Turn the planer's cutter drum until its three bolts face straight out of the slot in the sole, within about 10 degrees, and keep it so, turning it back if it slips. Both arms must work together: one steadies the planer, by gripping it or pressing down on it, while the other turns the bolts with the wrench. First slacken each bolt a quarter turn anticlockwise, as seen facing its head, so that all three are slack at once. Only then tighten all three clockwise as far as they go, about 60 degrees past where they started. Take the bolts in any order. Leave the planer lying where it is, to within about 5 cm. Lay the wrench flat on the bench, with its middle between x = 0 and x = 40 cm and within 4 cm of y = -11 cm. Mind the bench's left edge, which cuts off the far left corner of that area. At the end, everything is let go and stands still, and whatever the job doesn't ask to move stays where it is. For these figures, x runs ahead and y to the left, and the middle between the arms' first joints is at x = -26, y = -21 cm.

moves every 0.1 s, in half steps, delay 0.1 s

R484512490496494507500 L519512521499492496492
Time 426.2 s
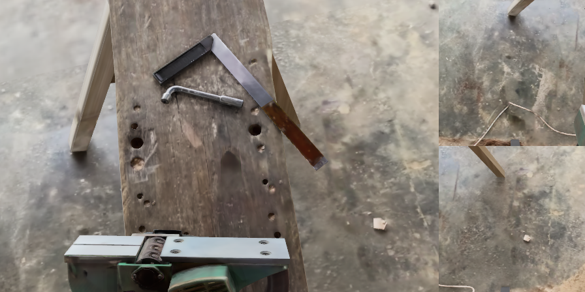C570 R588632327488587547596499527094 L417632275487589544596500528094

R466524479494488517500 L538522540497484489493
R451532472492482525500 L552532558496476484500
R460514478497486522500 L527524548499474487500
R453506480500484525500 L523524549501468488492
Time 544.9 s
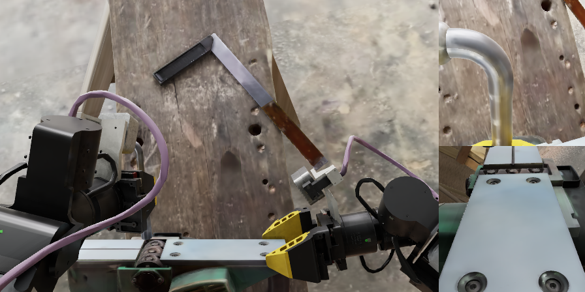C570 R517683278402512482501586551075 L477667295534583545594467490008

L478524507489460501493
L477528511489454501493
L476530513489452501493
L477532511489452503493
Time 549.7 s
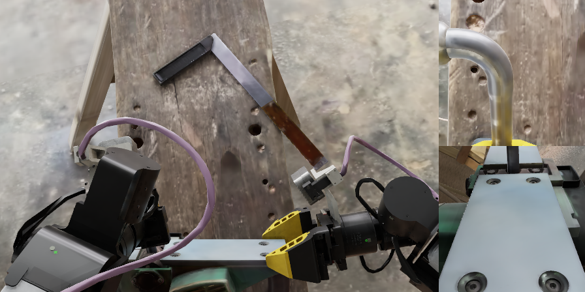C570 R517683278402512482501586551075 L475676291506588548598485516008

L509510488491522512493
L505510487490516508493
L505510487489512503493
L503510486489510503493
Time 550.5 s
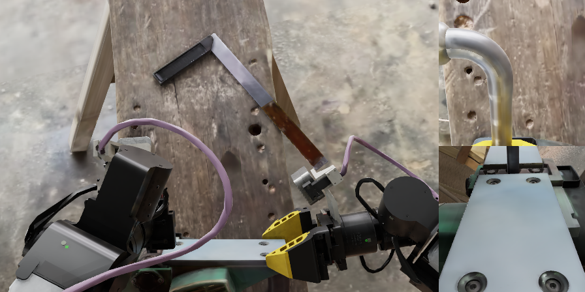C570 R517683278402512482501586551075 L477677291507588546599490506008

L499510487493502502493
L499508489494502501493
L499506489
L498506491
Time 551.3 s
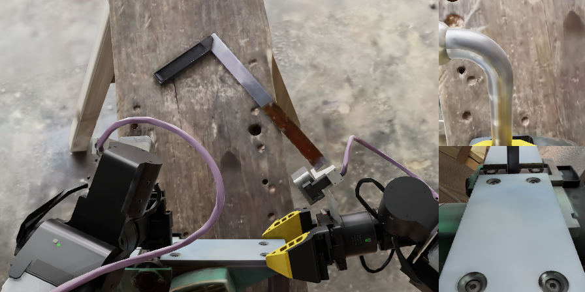C570 R517683278402512482501586551075 L477677291515588545599483501008

L506510483501530453493
L507510481501532453493
L508508483501532453493
L508508483503532453493
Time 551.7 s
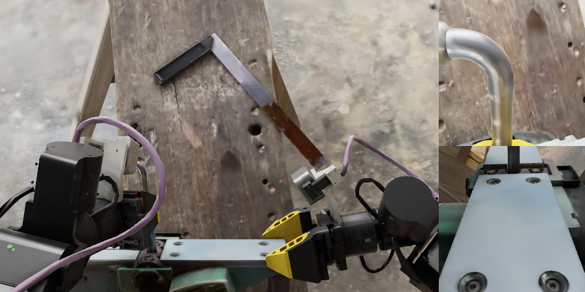C570 R517683278402512482501586551075 L477677291541581543591460489008

L510506484504532451493
L510506486504532451493
L510504486506532450493
L509504488506532450493
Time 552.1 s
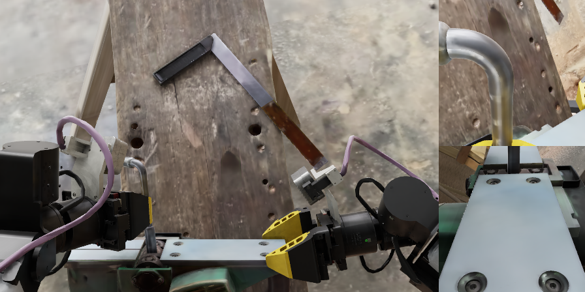C570 R517683278402512482501586551075 L477677291563568538577441477008

L507502487509532449493
L507500489509532449493
L507500489509532449493
L506500491510530451493
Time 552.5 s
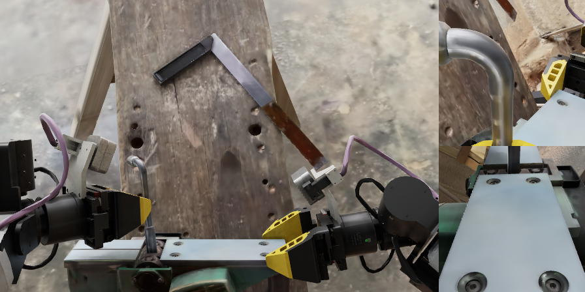C570 R517683278402512482501586551075 L477677292582549529556425466008

L506500491511530453493
L504500491513530454493
L502498490514526460493
L501498488514522466493
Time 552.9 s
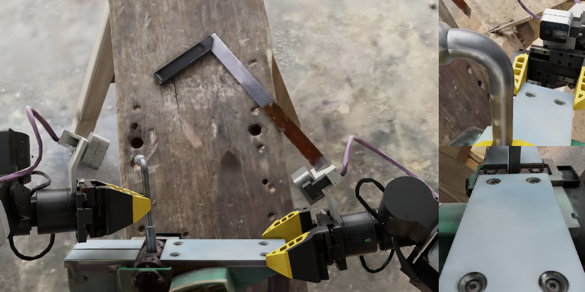C570 R517683278402512482501586551075 L478677292595527516531414460008

L502496484517518473493
L500496482516516475493
L499492489516502492493
L497488497516488510493
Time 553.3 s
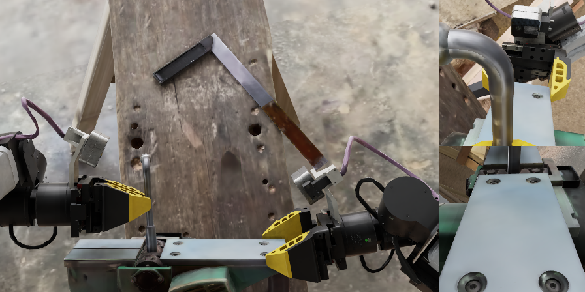C570 R517683278402512482502586550075 L478677292599512507514411457008

L497478514515488516493
L495474536507492514493
L493476554489494503493
L490474557490492498493
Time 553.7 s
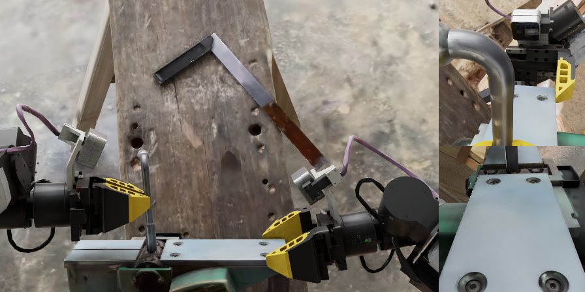C570 R517683278402512482501586551075 L478674293598517512521417449008

L492486541497496497493
L496498524
L497504514
L498504508
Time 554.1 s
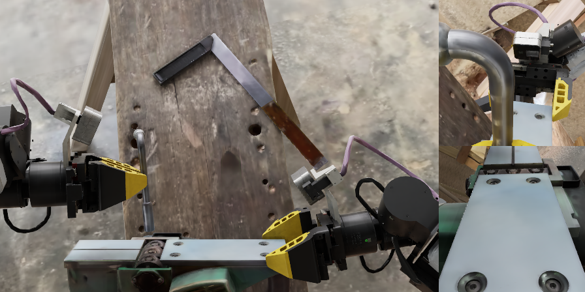C570 R517683278402512482501586551075 L477671298598518513522415452008

L498500510
L498500510
L498500510
L498500510
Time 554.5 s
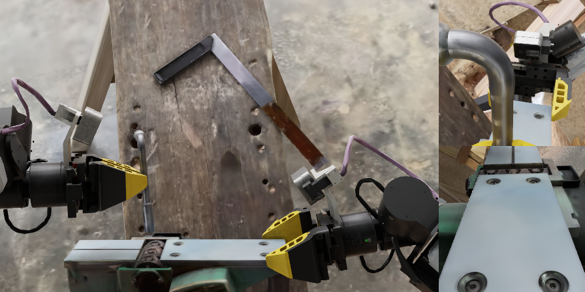C570 R517683278402512482501586551075 L477671298598518512521414453008

L498498508
L499498506
L499496504
hold
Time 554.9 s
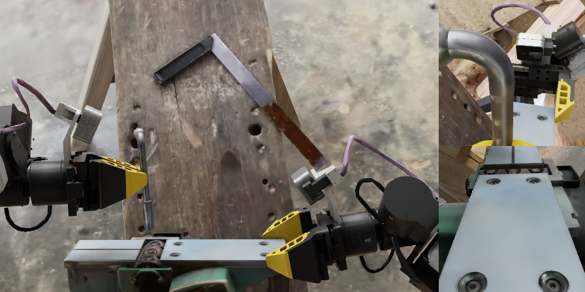C570 R517683278402512482501586551075 L477672299598517513522415452008

hold
hold
hold
hold
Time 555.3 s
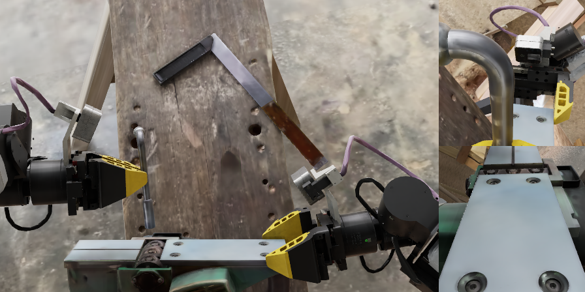C570 R517683278402512482501586551075 L477671299598517513521415452008

L498502500495490513493
L498504500491480527492
L497504497489474538492
L494498509492470548493
L491504518492466550493
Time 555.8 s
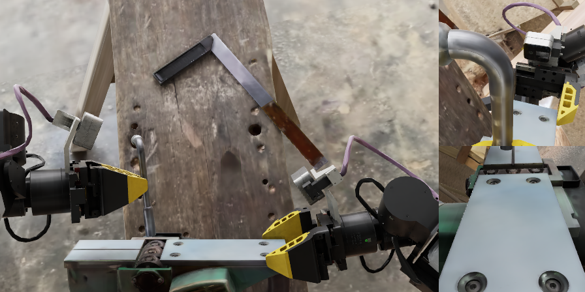C570 R517683278402512482501586551075 L477671297595526519532414459008

L490518516488462550493
L486524513485460552493
L483520512487460552493
L479518511489458553493
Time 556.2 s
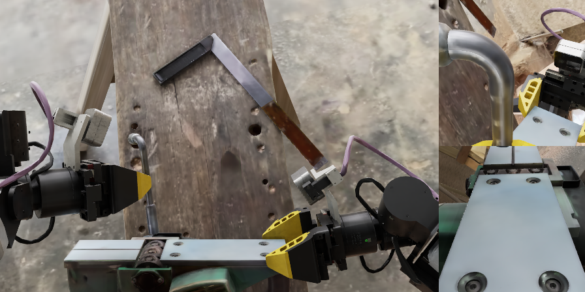C570 R517683278402512482501586551075 L478671298584547528554421470008

L475518510491456553493
L473516508491454553493
L469514507493454552493
L466512506493452552493
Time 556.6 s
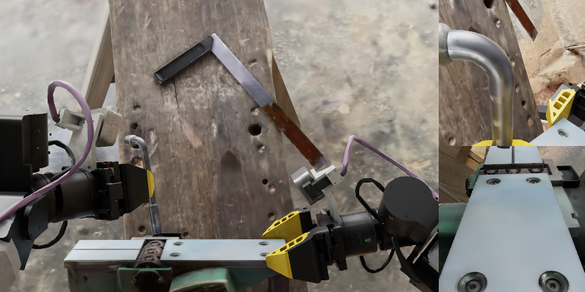C570 R517683278402512482501586551075 L478672298567565536573434484008

L462508505495452552493
L461504507495450554493
L458494510499450553493
L457484514503450554493
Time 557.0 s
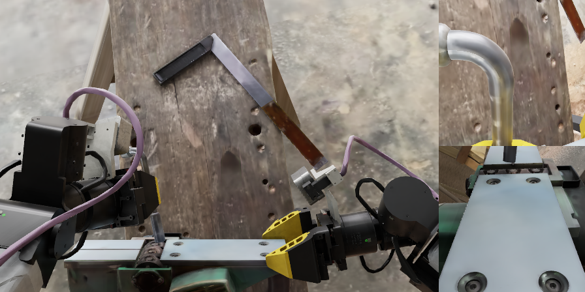C570 R517683278402512482501586551075 L478675296545581538587451501008

L455480516505448555493
L454480511507448555493
L454482511507448553493
L451490508505446555493
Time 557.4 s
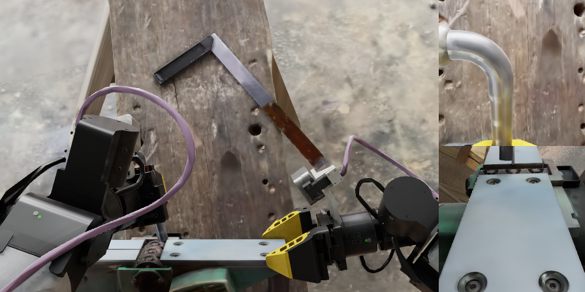C570 R517683278402512482501586551075 L478673295520589542594471516008

L451490506505446555492
L451486506507446557493
L452480505508448558492
L450478502510448558493
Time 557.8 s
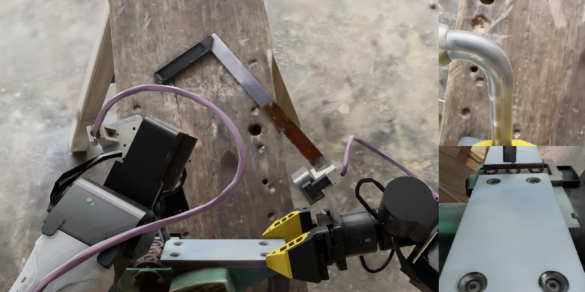C570 R517683278402512482501586551075 L478674295493591540594492534008

L447476497510450558493
L447476489512452561492
L450474484512456559493
L452472486514464551493
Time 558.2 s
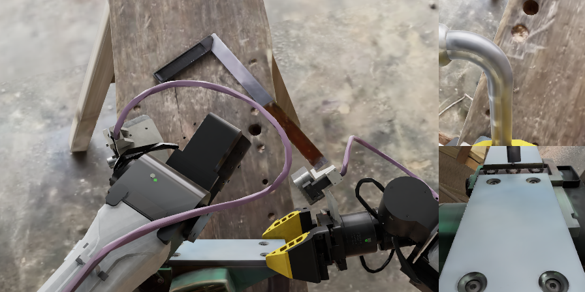C570 R517683278402512482501586551075 L477674294467588534585512551008

L454470487513470547493
L454468485514474545493
L458468486513476547493
L464470487512482542493
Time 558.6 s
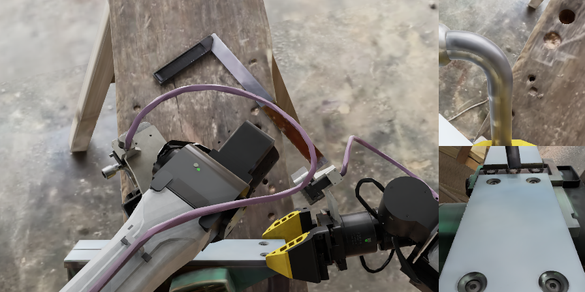C570 R517683278402512482501586551075 L476673292451582529575523563008

L465470493512488536492
L463468499513494530493
L467470502512498528492
L470472505510502525493
